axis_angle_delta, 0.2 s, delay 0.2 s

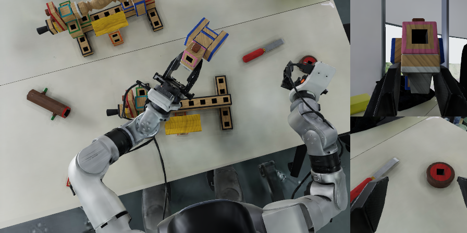R 319 -355 92, 76 -44 -48, -54 -83 -9, 71. L 350 -50 262, 57 -67 48, -75 -66 -1, 31. Camera 146 32 834, 16 -4 -99, -22 -98 0

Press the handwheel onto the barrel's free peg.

right position: -0.1 -2.5 -3.0; rotation: -0.46 0.42 -0.78 6.5; gripper: 7.1
left gripper: 0.0
